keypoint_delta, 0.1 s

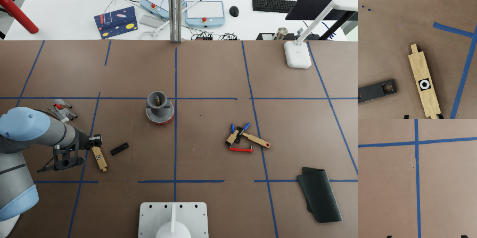R 810 486 185, -9 100 3, 100 9 -3, 88. L -354 636 115, 0 100 1, -97 0 -26, 40. Camera 696, 1 94 35, 100 -1 0

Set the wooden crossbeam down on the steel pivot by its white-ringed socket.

L480499500508500484494500516
